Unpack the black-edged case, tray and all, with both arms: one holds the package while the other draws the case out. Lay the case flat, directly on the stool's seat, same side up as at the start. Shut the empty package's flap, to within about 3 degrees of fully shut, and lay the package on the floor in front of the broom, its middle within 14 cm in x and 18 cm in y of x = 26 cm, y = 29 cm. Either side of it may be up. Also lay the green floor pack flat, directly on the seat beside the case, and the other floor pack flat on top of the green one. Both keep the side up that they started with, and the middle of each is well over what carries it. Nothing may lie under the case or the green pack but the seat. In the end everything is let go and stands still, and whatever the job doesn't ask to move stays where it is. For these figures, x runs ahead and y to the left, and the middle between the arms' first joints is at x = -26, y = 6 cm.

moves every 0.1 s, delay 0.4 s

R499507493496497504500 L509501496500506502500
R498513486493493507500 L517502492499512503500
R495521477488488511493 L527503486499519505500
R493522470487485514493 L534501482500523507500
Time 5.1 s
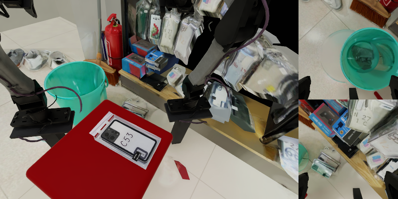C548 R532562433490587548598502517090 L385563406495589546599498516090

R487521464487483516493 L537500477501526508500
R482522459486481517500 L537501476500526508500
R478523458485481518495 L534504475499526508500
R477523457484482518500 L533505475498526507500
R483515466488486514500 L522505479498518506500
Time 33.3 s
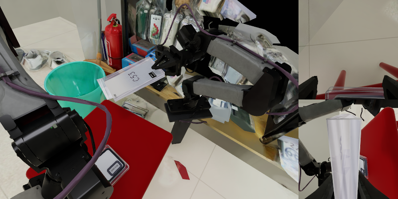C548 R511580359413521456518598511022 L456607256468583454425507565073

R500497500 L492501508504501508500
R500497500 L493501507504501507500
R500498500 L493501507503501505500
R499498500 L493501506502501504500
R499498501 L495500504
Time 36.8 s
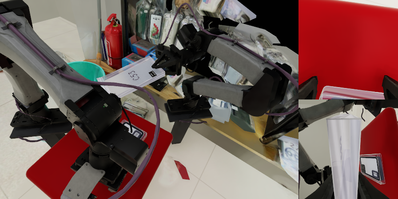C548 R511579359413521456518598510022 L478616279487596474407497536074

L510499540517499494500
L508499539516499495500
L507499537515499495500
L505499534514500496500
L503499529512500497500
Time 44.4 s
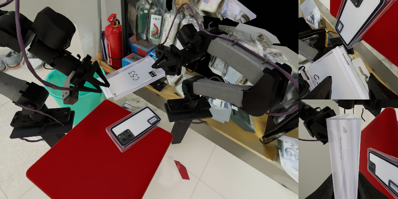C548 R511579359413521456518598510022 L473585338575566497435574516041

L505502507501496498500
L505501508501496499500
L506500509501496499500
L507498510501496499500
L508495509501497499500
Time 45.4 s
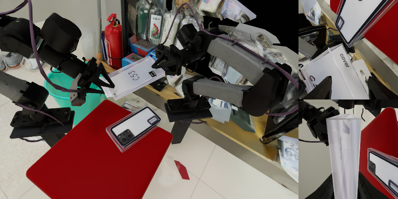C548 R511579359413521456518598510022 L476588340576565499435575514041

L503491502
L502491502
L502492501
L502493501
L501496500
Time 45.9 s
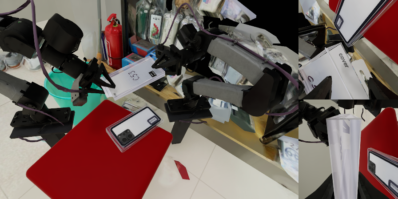C548 R511579359413521456518598510022 L477588340576565500435575514041

L501498500
hold
hold
L493500497
L487500493
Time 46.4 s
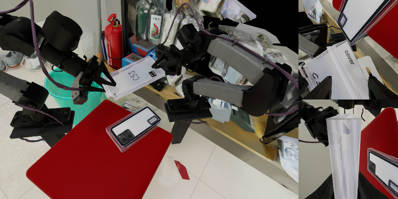C548 R511579359413521456518598510022 L477586341577564500436576514041

L482504491
L477509490
L478519494500498505500
L480529498501497507500
L484536501501496509500
L486537502501496508500
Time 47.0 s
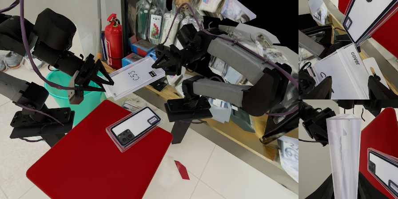C548 R511579359413521456518598510022 L476583338580560498441579515041

L490534504501496507500
L492531504501497506500
L495524504500497504500
L497520504500497503500
L499519505500497503500
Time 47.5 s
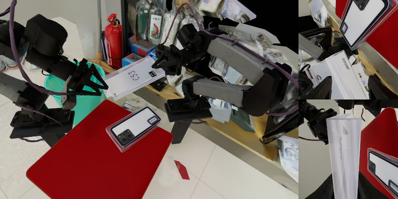C548 R511579359413521456518598510022 L472587336579561498440579515041

L499518504500498503500
L500517505501498503500
L500517506501498503500
L501517505501499503500
L502517505501499504500
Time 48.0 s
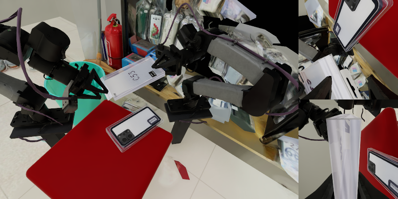C548 R511580359413521456518598510022 L472590336579562498439578515041

L502517504501499504500
L499518502501500505500
L497517501500500505500
L496517501500500505500
L496517501500500505500
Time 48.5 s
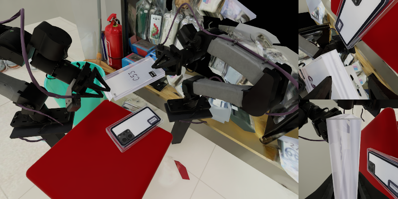C548 R511580359413521456519598510022 L473590338580560500440579514041

L496517501501500505500
L495517501501500505500
L495516501501500505500
R499498500 L495514501501500505500
R499497500 L495512500500500505500
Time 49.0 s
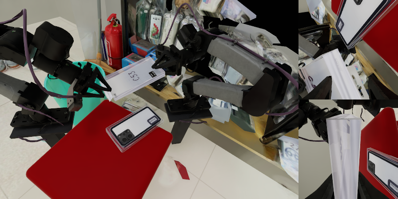C548 R511580359413522456519598510022 L474590338580560500440579514041

R499496500 L495511500500500505500
R499496500 L495510500500500504500
R499496499 L495509500500500504500
R499496499 L495508500500500504500
R499496499 L495507500500500503500
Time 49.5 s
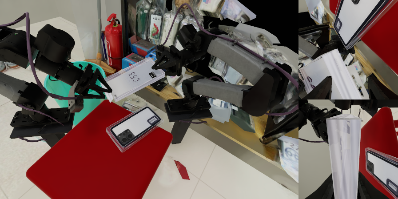C548 R512581359413523457521597510022 L474592338580560500440579514041

R499496500501500503500 L496506500500500503500
R499496500501499503500 L496506499500500503500
R500497499501499503500 L496505499
R500497499 L496505499
R500497499 L496505500
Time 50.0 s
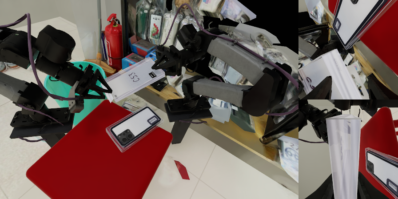C548 R512581360413523457522597509022 L474592338579561501440579514041

R500497498 L496505500
R500497498 L496505500
R500498498 L496505500
R500498499 L497504500
R500498499 L497504500
R500497498 L497504499
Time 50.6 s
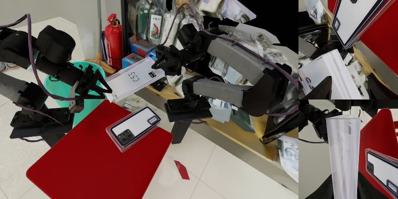C548 R511580360412523458521597510022 L474592339579561501440578514041

R500497498 L498503499
R500497498 L498503499
R500497498 L498503500
R500497498 L498502500
R500497499 L498502499
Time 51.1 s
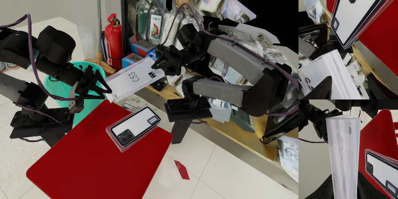C548 R511581360412523458520597511022 L474593339579562501439578514041

R500498499 L498502499
R501498499 L499502500
R501498499 L499502500
R501498498
R501497497
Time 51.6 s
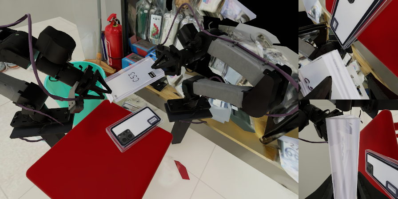C548 R511580360412523458520597511022 L474593339578562501438578514041

R501497497
R501497497
R501497497
R501497498
R500497498
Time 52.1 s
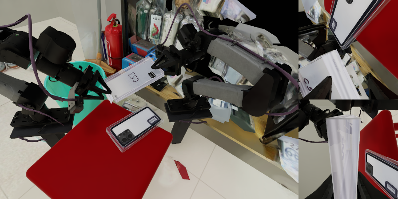C548 R511581360412523457520597512022 L473594339578563501438577514041

R500496498
R500496499 L501498501
R500496500 L501498501
R500496499 L497499501
R500496498 L493500501
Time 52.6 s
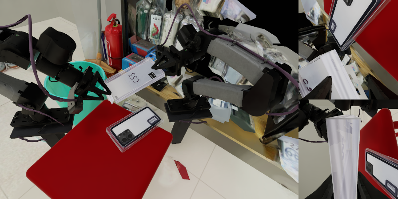C548 R511581360413523457521597511022 L473594338578563500438577514041

R500496499 L490502501
R500496499 L490504501
R500508503502502496500 L504487501500499492500
R499520506504504491500 L520467501500499482500
R499523508504505489500 L528462501500499478500
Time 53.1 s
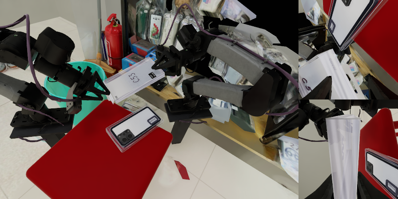C548 R511579359413520456518598509023 L470597338575566500435574514041

R499523508505505489500 L531464501500499478500
R499523508505505490500 L534463502500499477500
R499521507505505490500 L537460502500499476500
R499518507504504492500 L541458503500500474500
R499512506504503494500 L543456503500500474500
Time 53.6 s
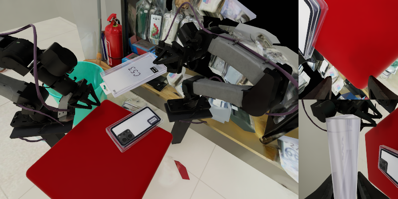C548 R512574357413511452510599506023 L461609338562578500423562514041

R499508505503502496500 L545455504500500474500
R499505503502501497500 L547453503500501474500
R499503502 L547451503500501474500
L547450503500502474500
L545449501500502474500
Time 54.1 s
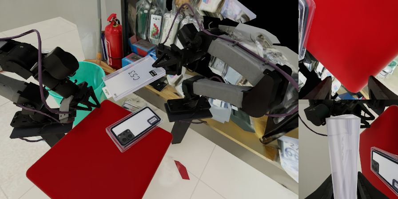C548 R512578359412519456517598508023 L461612339561579501422561513041

L544448500500502474500
L542447499501502474500
L542448500501502474500
L541448500500502474500
L541448500500501474500
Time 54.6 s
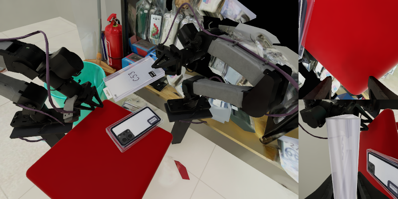C548 R511580360412522457519598511022 L463613341561579501421560513041

L540449500500501475500
L536453501501501477500
L530461501501500480500
L523472501501500484500
L518479501501500487500
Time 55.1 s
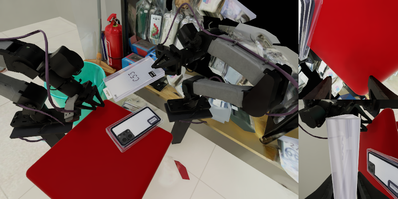C548 R511580360412522457519598510022 L465611340564577500424563513041

L515482501501500489500
L512486501501500491500
L508489501500500494500
L505493501500500496500
L502497500
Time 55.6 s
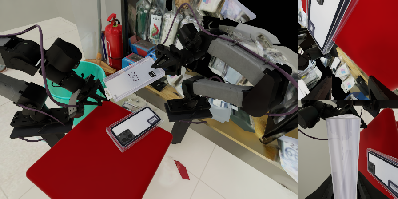C548 R511580360412522457519598510022 L471604340573569500432572514041

L502498500
L502498501
L501499501
L501498501
L501498501
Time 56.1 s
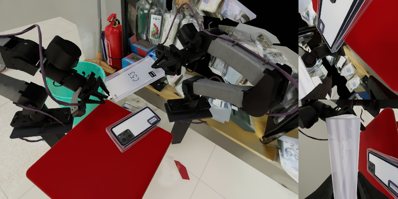C548 R511580360412522457519598510022 L473601340576565500436576514041

hold
R497505509500504500500 L489499494
R494511519500507499500 L478498487
R492518531500511498500 L471494479497502499500
R491521540501514497500 L466499477494503502500
R491522543502514496500 L465507479493503506500
R493525543504514496500 L467506481492504507500
R494527544506514495500 L469500483492504507500
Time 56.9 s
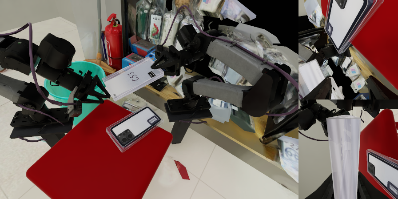C548 R510582361412521458520598507022 L472596336581558496443580516041

R495529545506515494500 L470494486491504505500
R497521536507512495500 L476496490493503505500
R498523536507512494500 L476496491493503505500
R499526539507513493500 L476496490493505505500
R500533542506514492500 L474489486491507503500
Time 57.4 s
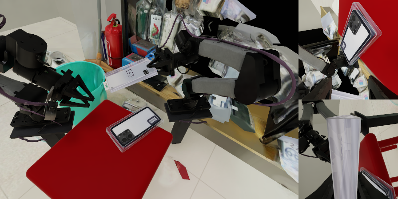C548 R508591375407523471524597500022 L463589326584551482451586514041

R501526536506512493500 L478493489493506504500
R501525536508512493500 L477494488492507504500
R501527538509513493500 L477493489492507504500
R502533541508514491500 L474488487491509502500
R503527536507512492500 L478491490493507503500
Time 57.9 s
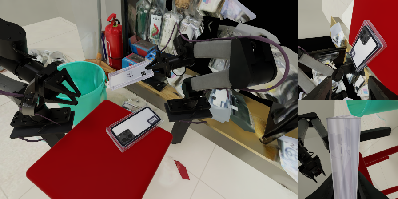C548 R507602386406529483531595496022 L457581321585544471457590509041

R502525539509513492500 L479492491493507503500
R501527541510514492500 L479492492492507504500
R501532543510515491500 L477487492491508502500
R501524538510513492500 L480491493493507503500
R499523541512513492500 L479491492493508503500
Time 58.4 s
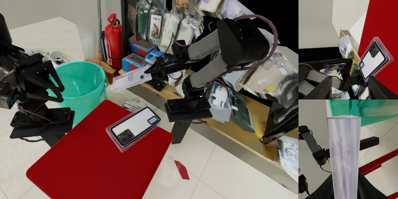C548 R507614395408537491538592491022 L451572316584536458463593505041

R497522544513514492500 L479491493493509503500
R495530544511515491500 L477487493492509502500
R497522538511513493500 L481491496493507502500
R494519541513514494500 L481491494493508502500
R491520544514515494500 L480490494493509502500
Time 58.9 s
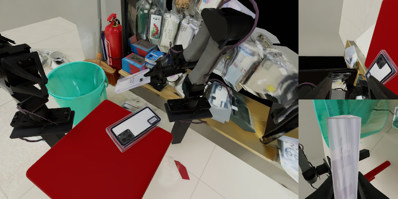C548 R507626404411546503545588487022 L446564313581527447468595499041

R489527545513516493500 L478484493491511501500
R491517544513515494500 L481487494493509501500
R486512551516516496500 L487495497495506502500
R481511553517517498500 L494501500497502503500
R478521550515518497500 L496503501498501503500
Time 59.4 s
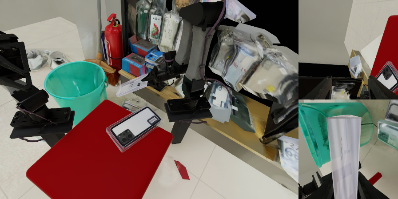C548 R504641409417555510553583482022 L441556311576518438472596493041

R484514543513517498500 L497503501498500503500
R481509545514517499500 L498503503499499503500
R477509546514518500500 L498503503499499503500
R472517544513519500500 L499503503
R480512537511517500500 L499504503
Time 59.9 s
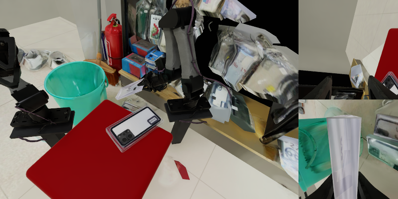C548 R499654416424562520558579479022 L437553309571515431472595491041

R480509538510517501500 L500505503
R477508541510517502500 L501505503
R470513542510517503500 L501505502
R477510533508515502500 L501503502
R478508532507514503500
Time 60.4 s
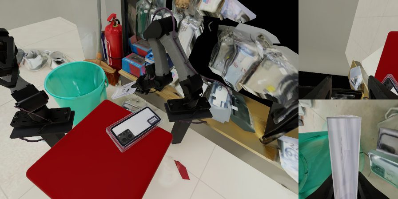C548 R489663422428562531558578478022 L436552309570514430470595489041

R476507535506514504500
R469511537506513505500
R478510530504512503500
R479512527502510502500
R478513527501510502500
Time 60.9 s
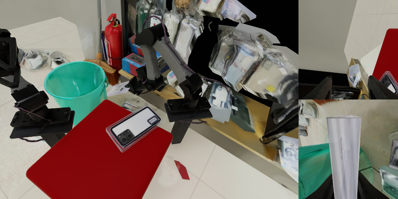C548 R478669430429558540554581476022 L437553310571516432469595490041

R469515531501509504500
R477512525501509503500
R483520523503508503500
R487529523504508503500
R489530524505508503500
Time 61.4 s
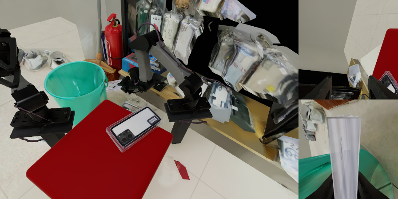C548 R464674437427552544546585475022 L436554310571516432469595490041

R487528525506508504500
R482523527508508506500
R481518528508508506500
R492516520505507500514
R504516513500507494500
